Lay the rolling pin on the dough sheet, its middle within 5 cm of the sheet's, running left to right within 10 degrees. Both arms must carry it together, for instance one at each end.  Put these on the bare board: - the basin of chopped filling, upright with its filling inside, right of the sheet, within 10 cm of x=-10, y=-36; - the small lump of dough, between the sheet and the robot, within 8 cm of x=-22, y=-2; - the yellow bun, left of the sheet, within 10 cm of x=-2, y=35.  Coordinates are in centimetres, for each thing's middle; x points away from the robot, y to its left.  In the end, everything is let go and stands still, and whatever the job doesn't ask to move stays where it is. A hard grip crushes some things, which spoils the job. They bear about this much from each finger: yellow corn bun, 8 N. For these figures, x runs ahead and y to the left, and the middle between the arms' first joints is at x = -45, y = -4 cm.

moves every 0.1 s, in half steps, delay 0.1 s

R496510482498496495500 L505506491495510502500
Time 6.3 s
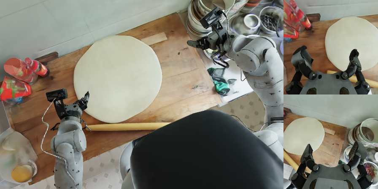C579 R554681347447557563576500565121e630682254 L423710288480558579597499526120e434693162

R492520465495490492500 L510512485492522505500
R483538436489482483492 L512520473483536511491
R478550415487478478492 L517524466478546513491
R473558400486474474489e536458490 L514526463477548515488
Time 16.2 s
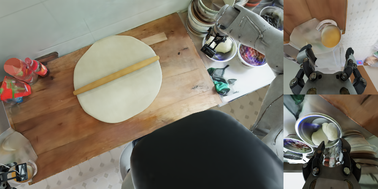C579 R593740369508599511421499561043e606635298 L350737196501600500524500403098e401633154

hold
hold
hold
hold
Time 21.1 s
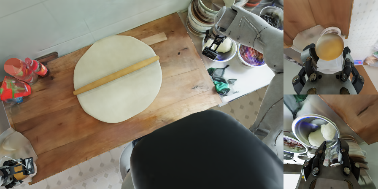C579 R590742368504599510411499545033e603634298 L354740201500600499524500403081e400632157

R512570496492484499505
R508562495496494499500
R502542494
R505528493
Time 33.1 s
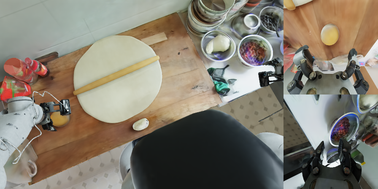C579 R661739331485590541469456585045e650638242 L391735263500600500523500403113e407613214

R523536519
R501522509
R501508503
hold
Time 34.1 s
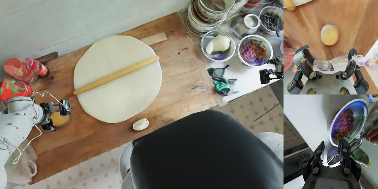C579 R665746335485590542471456585043e647641253 L391735263500600500524500403113e407613215

R490566522
R494554515
R500540506
R504520500499500497461
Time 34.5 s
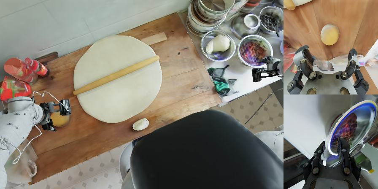C579 R663757340485590542471455585039e642645265 L391735263500600500524500403113e407613215

R501510496498500499461
R501502496500500500474
R501502498500500500491
R501502498500500500491
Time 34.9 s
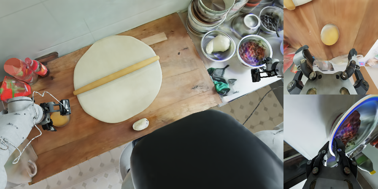C579 R663758340485590542471456585010e640646267 L391735263500600500524500403113e407613215

R501502498498500499491
hold
hold
hold
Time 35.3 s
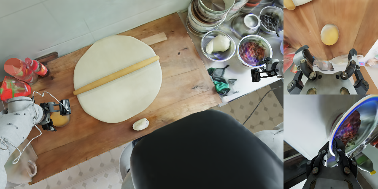C579 R663758340485590541471456585010e641646266 L391735263500600500524500403113e407613215

hold
R500474500
R500448500
R497410507
R490384515509502505491
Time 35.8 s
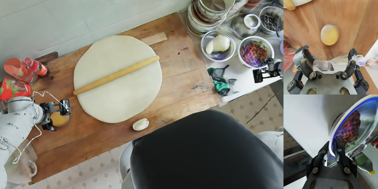C579 R664753338487592537469460586010e644644261 L391735263500600500524500403113e407613215

R459392508511494506491
R431410496509488505491
R402448483505480504491
R396472476506478502491e508474462
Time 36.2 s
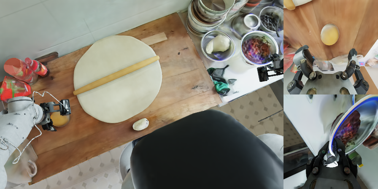C579 R655736336484591539464458584010e649640245 L391735263500600500524500403113e407613215

R389490467503476503491e503472475
R392494462501476503491
R394496463499478502491
R394494465501478503491
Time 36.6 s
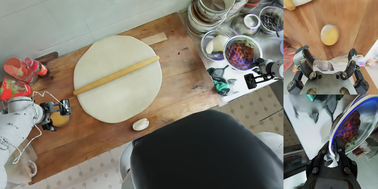C579 R634735329477590536452457576010e650636239 L391735263500600500524500403113e407613215

R391494466501476503491
R392494464502476501491
R392494464502476501491e498482510
R392494464501476503491e497482518
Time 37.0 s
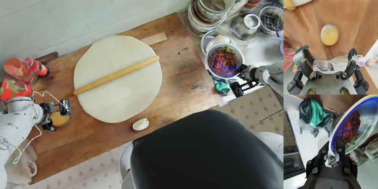C579 R614735321472590532440457568010e650635238 L391735263500600500524500403113e407613215

R391496461501476503491
R391496461501476503491
R390502463501476503491
R392510464499478502491
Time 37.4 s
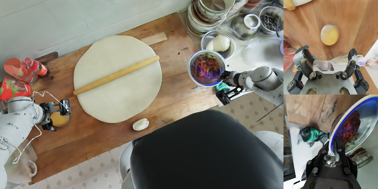C579 R590735313466590527429457555010e649634244 L391735263500600500524500403113e407613215

R417538471499486502491
R441560480501492503491
R473556488
R488540493
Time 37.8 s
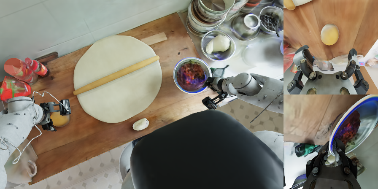C579 R579743308464590525425457550010e648638252 L391735263500600500524500403113e407613215

R496518500
R497504503
hold
hold
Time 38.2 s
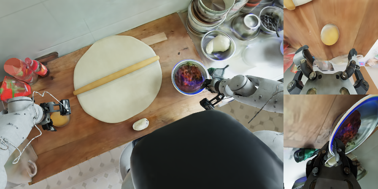C579 R578747308464590524425456550010e647639255 L391735263500600500524500403113e407613215

R500500500499500502530
R500500500499500502530
R500500500498500499524
R502500501500500500506
hold
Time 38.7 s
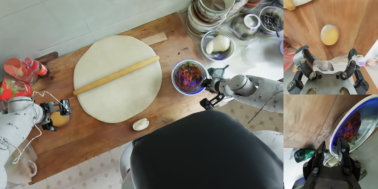C579 R578747308464590524425456550038e647639255 L391735263500600500524500403113e407613215

hold
hold
R511476493
R520450486
